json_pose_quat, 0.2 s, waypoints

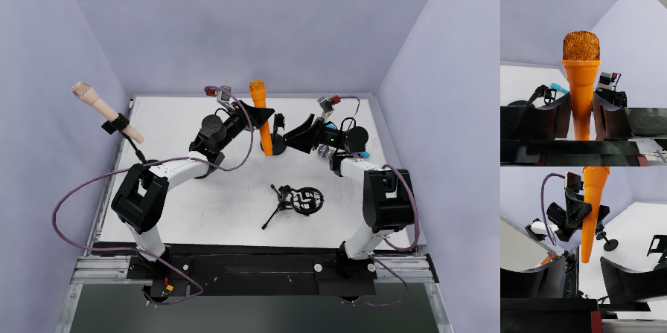R 343 -111 282, 20 97 15, 76 -6 -64, 73. L 419 -44 324, 68 -70 23, -60 -33 73, 34. Camera -156 9 966, 50 0 -87, 0 -100 0
{"right": {"position": [0.343, -0.111, 0.282], "rotation": [0.652, -0.619, -0.211, -0.384], "gripper": 0.073}, "left": {"position": [0.419, -0.044, 0.324], "rotation": [0.577, 0.619, 0.014, 0.532], "gripper": 0.034}}

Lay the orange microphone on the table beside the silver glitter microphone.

{"right": {"position": [0.347, -0.108, 0.288], "rotation": [0.645, -0.617, -0.214, -0.398], "gripper": 0.074}, "left": {"position": [0.423, -0.042, 0.352], "rotation": [0.581, 0.585, 0.002, 0.567], "gripper": 0.000}}
